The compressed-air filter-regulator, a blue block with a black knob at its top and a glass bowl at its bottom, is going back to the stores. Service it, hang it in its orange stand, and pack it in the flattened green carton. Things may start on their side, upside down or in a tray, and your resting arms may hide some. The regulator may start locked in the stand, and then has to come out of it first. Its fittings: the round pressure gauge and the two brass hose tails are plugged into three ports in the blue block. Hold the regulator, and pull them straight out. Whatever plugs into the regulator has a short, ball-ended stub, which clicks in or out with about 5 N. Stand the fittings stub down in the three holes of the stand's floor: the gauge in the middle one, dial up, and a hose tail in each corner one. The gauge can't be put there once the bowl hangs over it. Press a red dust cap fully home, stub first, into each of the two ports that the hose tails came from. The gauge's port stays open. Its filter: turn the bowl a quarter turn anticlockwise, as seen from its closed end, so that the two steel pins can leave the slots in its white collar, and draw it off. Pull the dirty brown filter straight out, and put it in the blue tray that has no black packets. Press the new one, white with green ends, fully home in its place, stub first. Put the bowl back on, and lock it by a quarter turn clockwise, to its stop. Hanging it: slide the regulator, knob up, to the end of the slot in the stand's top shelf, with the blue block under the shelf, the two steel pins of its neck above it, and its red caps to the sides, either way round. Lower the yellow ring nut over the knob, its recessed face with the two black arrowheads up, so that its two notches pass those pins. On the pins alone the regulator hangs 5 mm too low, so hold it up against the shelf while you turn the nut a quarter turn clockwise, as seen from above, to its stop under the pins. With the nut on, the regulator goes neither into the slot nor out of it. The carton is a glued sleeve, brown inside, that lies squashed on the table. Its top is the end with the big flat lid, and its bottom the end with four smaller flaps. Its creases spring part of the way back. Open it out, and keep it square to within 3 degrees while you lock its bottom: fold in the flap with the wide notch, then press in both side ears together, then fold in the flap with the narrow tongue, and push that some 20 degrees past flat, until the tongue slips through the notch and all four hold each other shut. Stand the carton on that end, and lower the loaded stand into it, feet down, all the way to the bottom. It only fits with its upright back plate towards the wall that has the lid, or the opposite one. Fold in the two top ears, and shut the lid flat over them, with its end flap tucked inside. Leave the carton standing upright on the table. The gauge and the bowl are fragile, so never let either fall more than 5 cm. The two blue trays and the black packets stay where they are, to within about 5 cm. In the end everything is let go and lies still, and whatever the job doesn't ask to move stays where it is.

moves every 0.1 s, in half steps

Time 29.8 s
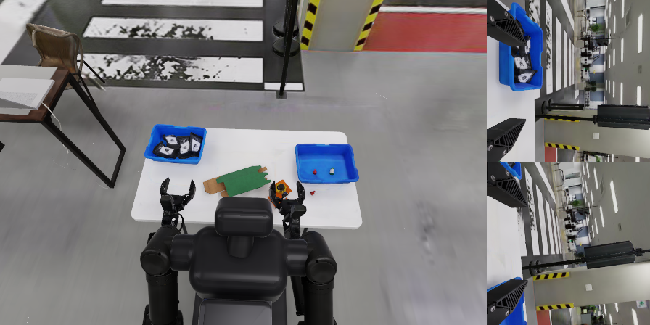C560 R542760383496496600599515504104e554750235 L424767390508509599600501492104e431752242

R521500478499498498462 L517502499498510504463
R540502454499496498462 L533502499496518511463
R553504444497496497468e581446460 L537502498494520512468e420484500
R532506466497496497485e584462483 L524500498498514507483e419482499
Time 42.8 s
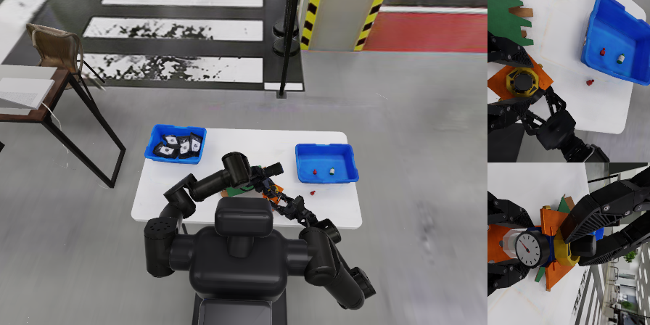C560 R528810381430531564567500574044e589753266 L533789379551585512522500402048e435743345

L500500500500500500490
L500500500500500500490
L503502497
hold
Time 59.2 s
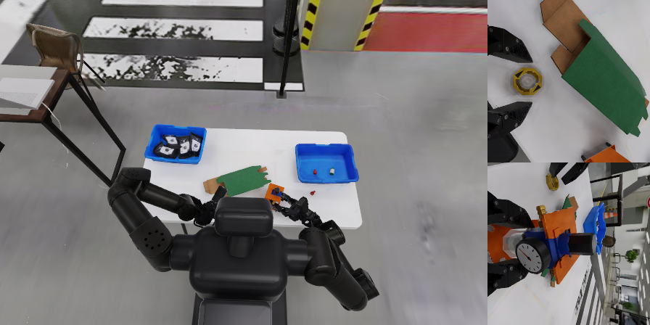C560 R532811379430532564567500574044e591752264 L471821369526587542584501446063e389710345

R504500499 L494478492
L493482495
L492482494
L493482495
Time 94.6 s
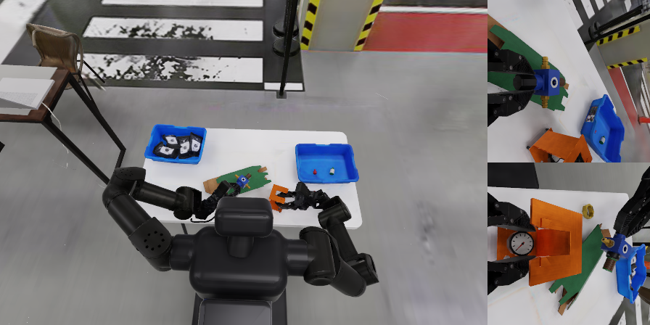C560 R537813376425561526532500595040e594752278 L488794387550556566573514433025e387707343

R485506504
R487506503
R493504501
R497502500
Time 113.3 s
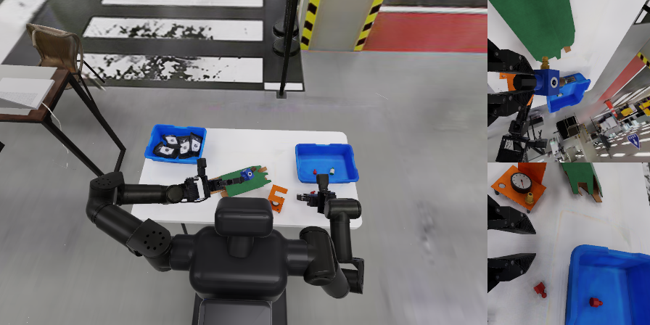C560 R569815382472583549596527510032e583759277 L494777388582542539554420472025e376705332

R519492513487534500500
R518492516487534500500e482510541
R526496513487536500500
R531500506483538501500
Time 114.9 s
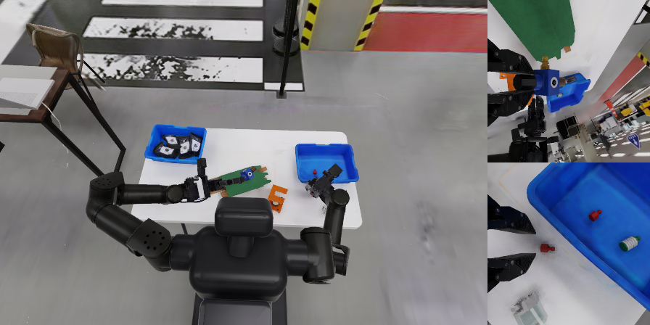C560 R584814388505597523565514425032e576762294 L494777388582542539554420472025e376705332

R512504498487518497500e579464495
R502506496493506498500
R497504500
hold
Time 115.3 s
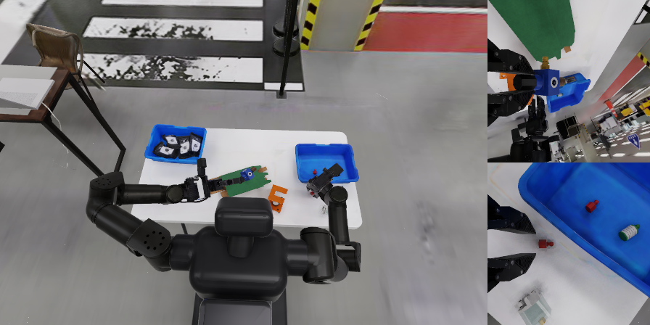C560 R585815387507598519561511421032e585758293 L494777388582542539554420472025e376705332

hold
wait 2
R502526506500502500500
R506554511500506500500
R505558506
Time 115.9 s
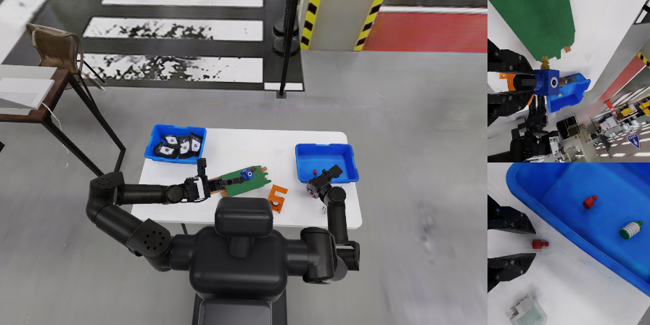C560 R586822389508598519559511420032e584758294 L494777388582542539554420472025e376705332

R502546506e513492507
R501524504500500500468e515490503
R502508499499500498468
R499500498500500500479
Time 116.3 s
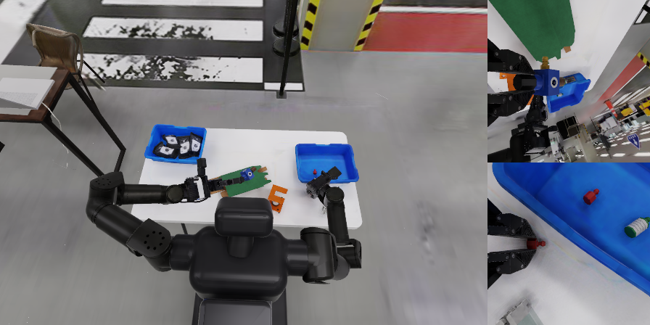C560 R586826390508598519559511420018e586757295 L494777388582542539554420472025e376705332

R499500498500500500483
R500500500499500498483
R500500500499500498483
R500478500
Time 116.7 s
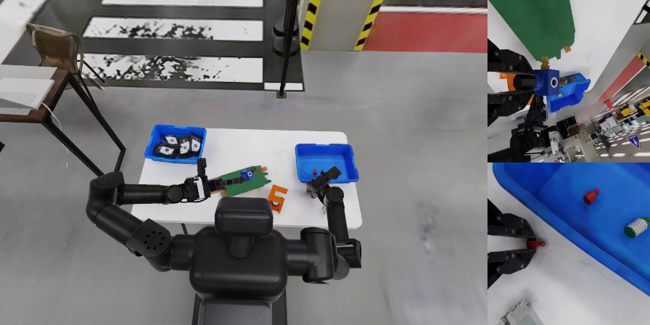C560 R586825389508598518559510420018e586757295 L494777388582542539554420472025e376705332

R499456498
R503444503
R504444502e533480496
R503464503e530482499
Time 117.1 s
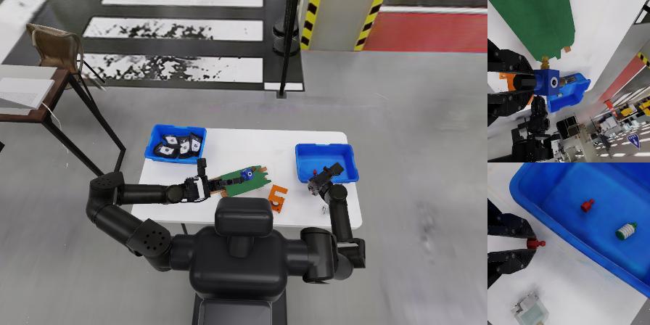C560 R586815389508598519558511419018e589755295 L494777388582542539554420472025e376705332

R503490500
hold
hold
hold
R482476497503494503490 L498502501507506502490
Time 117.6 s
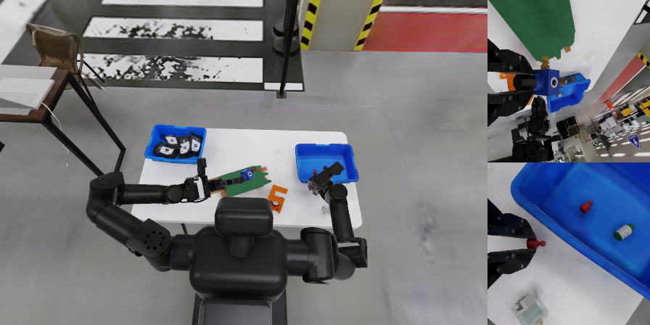C560 R585814389507598519559511420018e591754295 L494777388582541538553421471025e376705332

R464452493504486505490 L498506504515512506490
R459440494505484503490e535476492 L497510505519514508490
R461440496505484503490e547464495 L498510501519514508490
R458444493504484505490 L497510503516514507490
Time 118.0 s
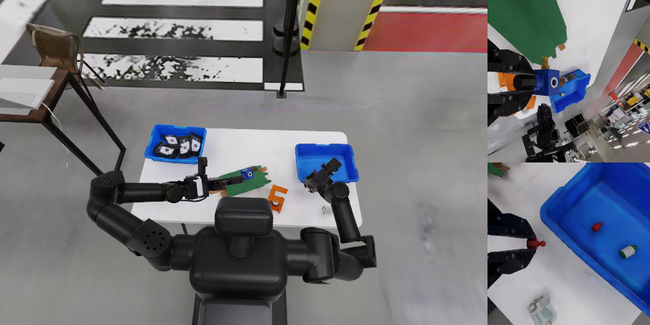C560 R577803388501598522567516427018e597749293 L493778389584540536553428456025e376704333

R455444493504484505490 L498510504516514507490
R458442496505484503490e539462504 L497510505519514508490
R458442496505484503490 L498512504519514508490
R457442494505484503490 L498512504518514506490
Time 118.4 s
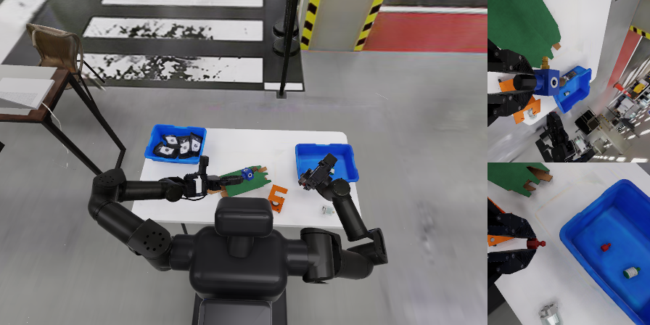C560 R567791386495597525574520436018e603743294 L493779390586540533551438441025e378704334

R455442495507484505490e530464512 L498508504518514506490
R458440496505484503490e530460514 L497510505519514508490
R459442494505484503490 L497508505519514508490
R455442495505482503490 L498510504518514506490
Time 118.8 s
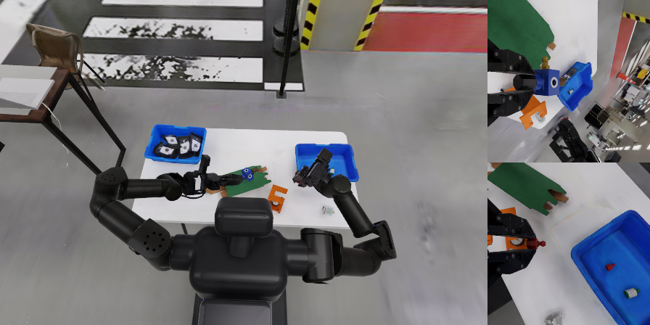C560 R558779385488596527580525445018e608737297 L492780391587539529547449428025e379704336

R455442495505482506490e522462521 L498508504518514506490
R456440497507484505490e523458522 L498510504519514508490
R451452494507482505490 L497510505519514508490
R436462491508478506490 L497510505519514508490
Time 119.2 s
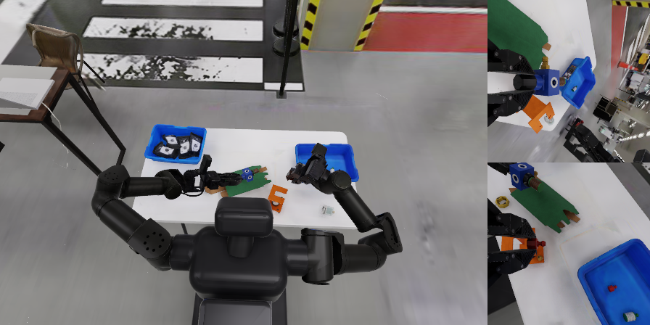C560 R548769384480594529585531457018e611731301 L492782392588540525541463417025e380704337

R437468492506478508490e506478523 L498508507518514506490
R436490491506476508490e509474521 L499508506518514506490
R438510491507476505490 L497510505521514506490
R435520486505476506490 L498510504518514506490
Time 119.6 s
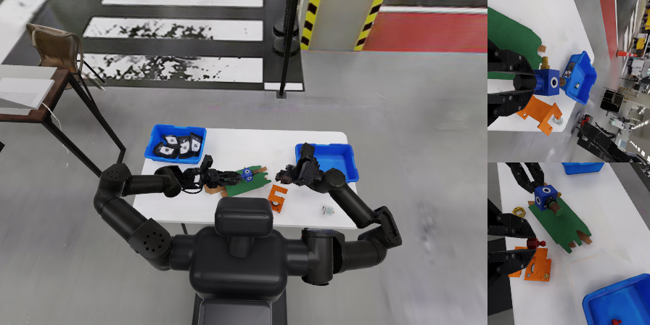C560 R534768382470591529589537474018e610730305 L491783393589540522533477409025e382704339

R438526491506478508490e494502515 L498510504518512506490
R441536491506480508490e496498514 L498508504518514506490
R444542489504480505490 L497510503518514506490
R441542488505478506490 L497510505519514508490
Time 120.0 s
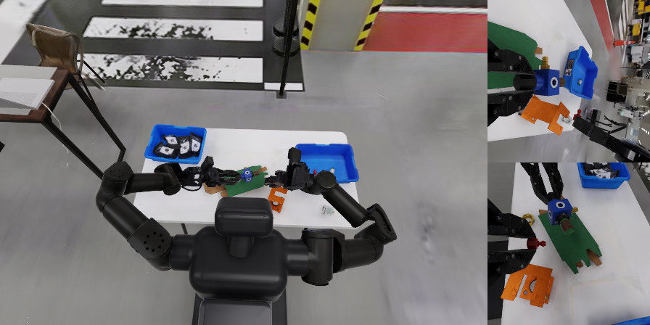C560 R522775380461588528590543490018e608732307 L491784394589542518524491403025e383704341

R440542490505478506490 L498510504519514508490
R443544490505480506490 L498508504518512506490
R443540490504480507490 L498508504518512506490
R453536490502482506490 L498508504515512506490
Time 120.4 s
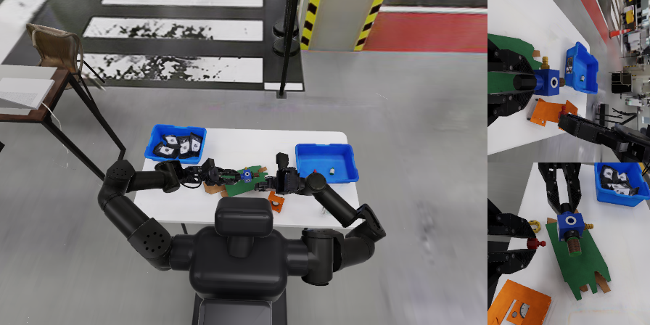C560 R510783378453585524588548505018e602738310 L491785395589544516515505401025e385704342

R461530493504486505490 L498508504512510506490
R468524495503490503490 L500506503511508504490
R473518496503492503490 L501504502508506501490
R481512505501494502490 L500504500
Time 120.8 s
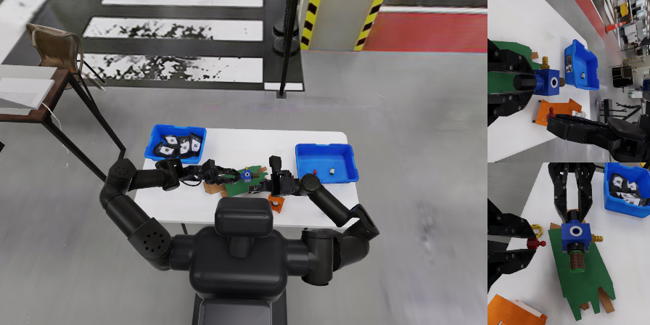C560 R504788377449583522586550512018e599741311 L490786396589544514510512401025e386704343

R487506513500496500490 L499504498
R490502516501496502490
R491502515
R493504513
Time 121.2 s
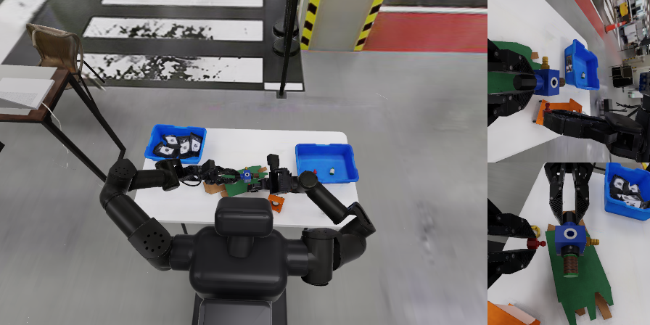C560 R502788380448583521585550514018e597742314 L490786396589544514510512401025e386705343

R492504512501498502490
R490502510
R495502507
hold
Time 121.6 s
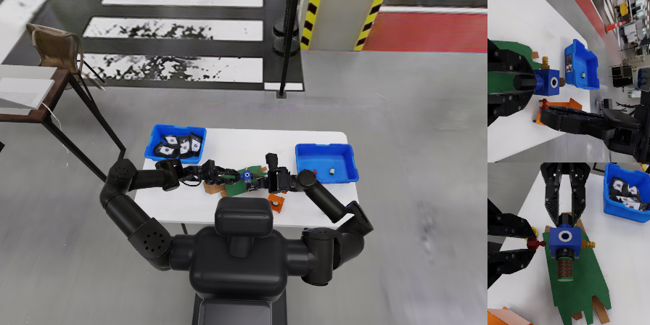C560 R501789381447582521585551515018e595742315 L490786396589544514510512401025e386705343

hold
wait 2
R499498506
R499498508503500500490
R499498511
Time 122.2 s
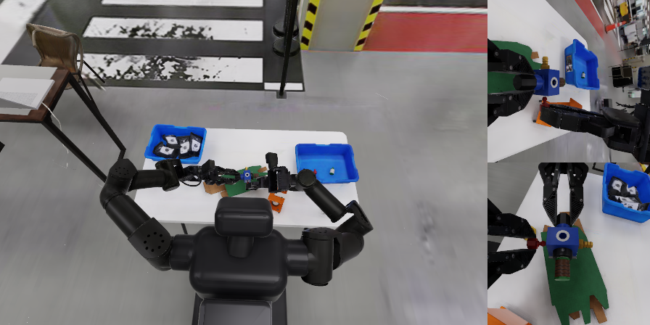C560 R501789382447582522585551515018e595742316 L490786396589544514510512401025e386705343

R499498508
R499496511
R499498511
R497498513
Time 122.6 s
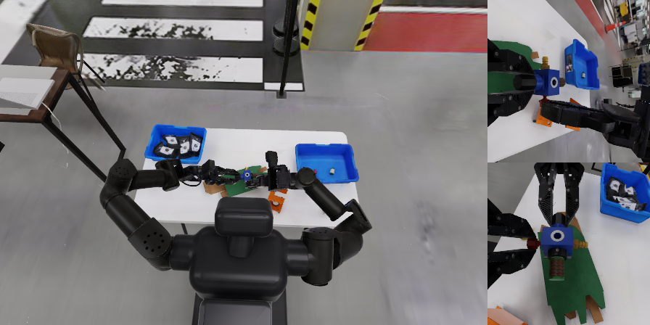C560 R500789384447582522585551516018e594742317 L490786396589544514510512401025e386705343

R497498513
R499498511
R500498513
R501496517 L502500496
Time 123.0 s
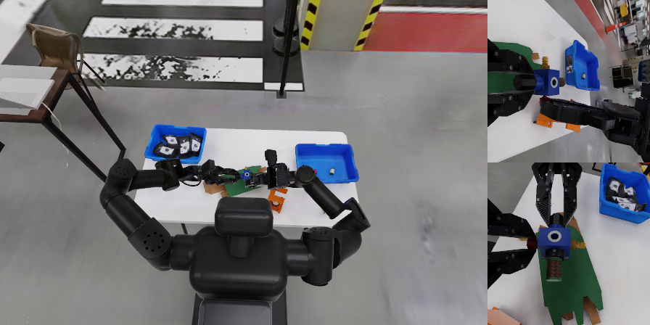C560 R500788386447582522585551516018e593742319 L490786396588544515510512401025e386705343

R500496516 L503500497
R500498516
R500498518
R501496517 L502500496
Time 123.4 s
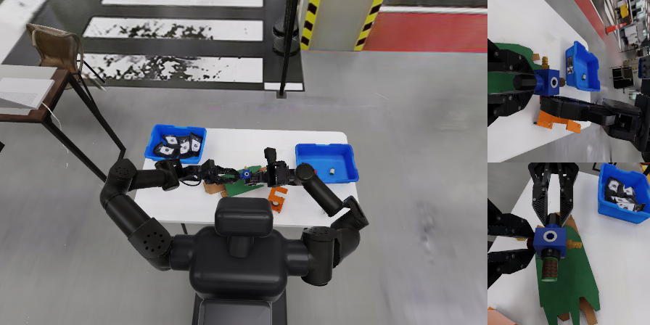C560 R499788388447582521585551516018e592741321 L490786397588544515511513401025e386705343

R501494520 L505500493
R501494523 L504498492
R500500500500500500490 L505498491
R500500500 L507498487
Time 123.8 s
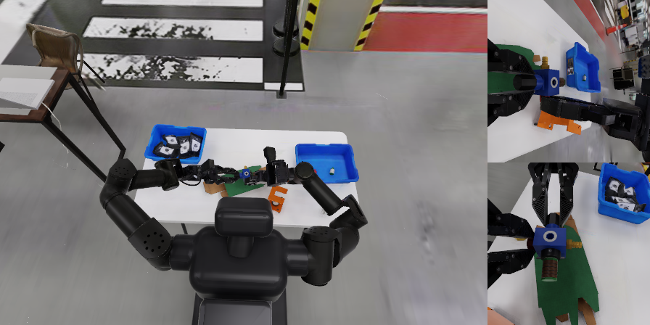C560 R499789388447582521585551517017e591741322 L489786397588545516511513401025e386705343

L508498488
R499498506 L508498491
R499498506 L508498491
R499498506 L508498491
R502498499501504502490 L506496492
R501500492503506500490 L506496492
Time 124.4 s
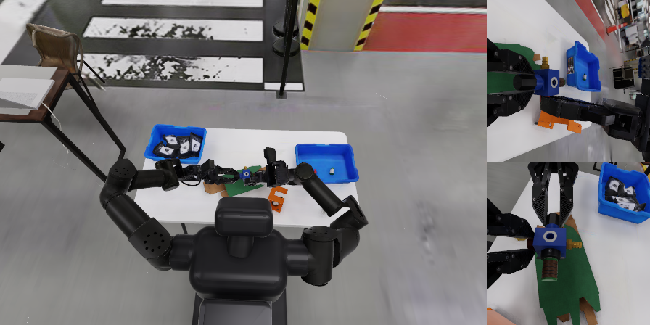C560 R499789388447582522585551516017e592741321 L489787397588545515511512401025e386705343

R502500493503504500520 L506496492
R500498497501502502520 L506496495
R500498500501502502516 L503496500
R503498503500502500506 L497500505
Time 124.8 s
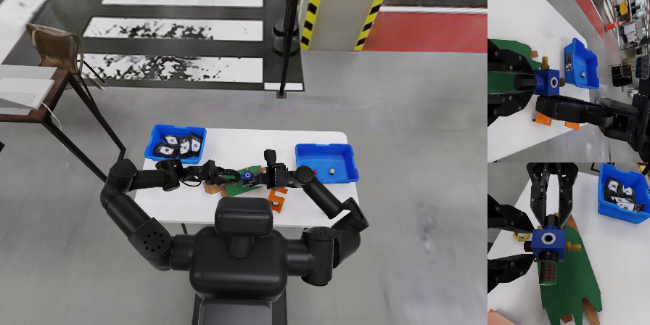C560 R499789387447582523585551515035e592742319 L491786395589544514509512401025e386705343

R504498505 L497502505
R502498506 L497502505
hold
hold
R513480481
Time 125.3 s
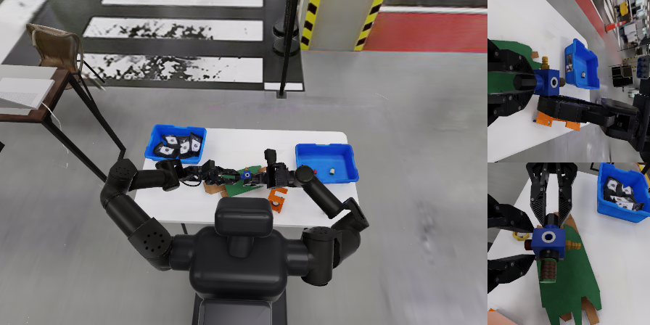C560 R500788386447582523585551515036e593742319 L490786395589544514509512401025e386705343

R527462460
R520474468
R503468503504494492494
R496452527505490483494
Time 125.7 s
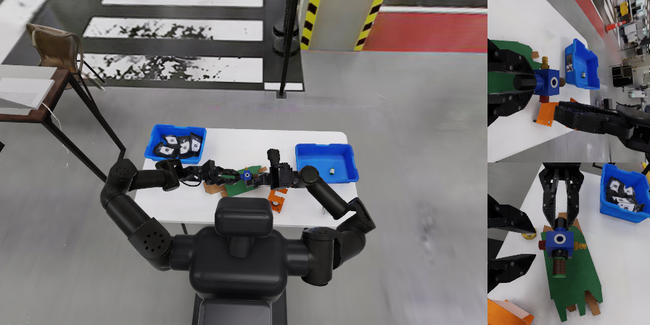C560 R503781384450584523587547517033e596739319 L490786395589544514510512401025e386705343

R490438539507488484500
R491444543506488482500 L500494500509498505490
R490446544506488479500 L500488497518496509490
R488442549508488481500 L499484493520498509490
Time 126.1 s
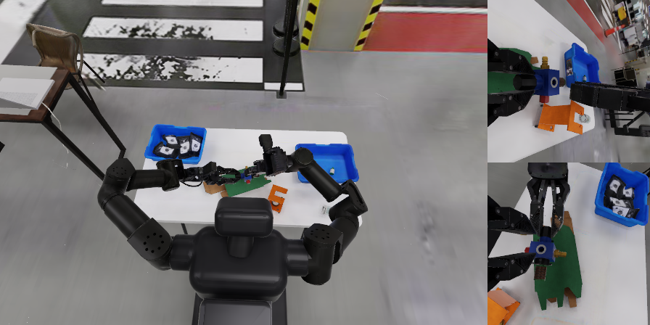C560 R501769392460589523590534526030e589731333 L491785396586546520511521403025e384703342

R493466529504492489500e491446546 L496494493509498505490
R494466531504492489500e493436545 L496494493509498505490
R496460537505490481500 L495492494516496510490
R491448543508490481500 L498488491518498509490
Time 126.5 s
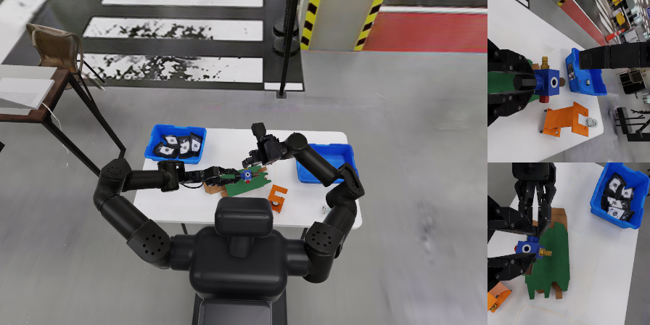C560 R500761400468592524591523533030e585719343 L490783395583548527511532406025e382699341

R494466528504492489500e482436535 L501492492511498504490
R499488511e504448515 L495492491518496509490
R507500505 L495488491527494514490
R504504499 L500480487529496513490
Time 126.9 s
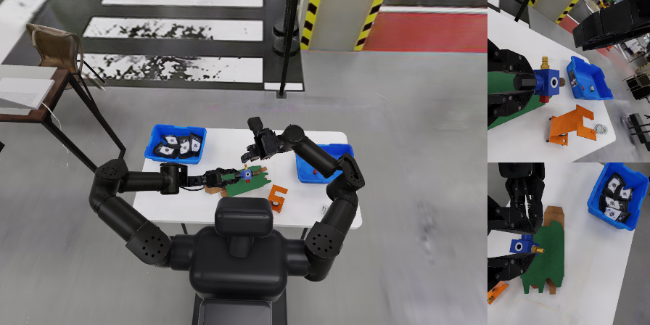C560 R499757402470592524591520535030e584711347 L490780395578549538512548413025e380696339

L499480486529496513490
Re508476501 L497482487530494514490
Re510472502 L500480487530494514490
L501482486526496513490
